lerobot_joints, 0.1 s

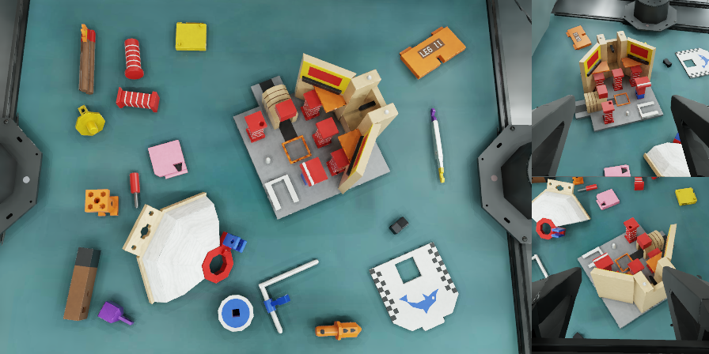R joints -4 -60 26 -5 63 5, 28 -267 405, 11 85 -51, 99 -15 -3, 58. L joints 6 -61 27 2 53 -3, 26 256 441, 11 -94 -34, -99 -12 3, 66. Camera -158 14 784, 21 -3 -98, 0 -100 3
{"right_j1.pos": -3.8, "right_j2.pos": -60.1, "right_j3.pos": 26.3, "right_j4.pos": -4.8, "right_j5.pos": 62.7, "right_j6.pos": 4.7, "right_grip.pos": 81, "left_j1.pos": 6.3, "left_j2.pos": -60.9, "left_j3.pos": 26.6, "left_j4.pos": 2.4, "left_j5.pos": 53.1, "left_j6.pos": -3.1, "left_grip.pos": 93}

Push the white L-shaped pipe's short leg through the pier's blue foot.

{"right_j1.pos": -1.9, "right_j2.pos": -49.6, "right_j3.pos": 21.2, "right_j4.pos": -3.0, "right_j5.pos": 64.0, "right_j6.pos": 2.8, "right_grip.pos": 47, "left_j1.pos": 5.4, "left_j2.pos": -57.5, "left_j3.pos": 29.4, "left_j4.pos": 0.9, "left_j5.pos": 54.4, "left_j6.pos": -3.0, "left_grip.pos": 81}
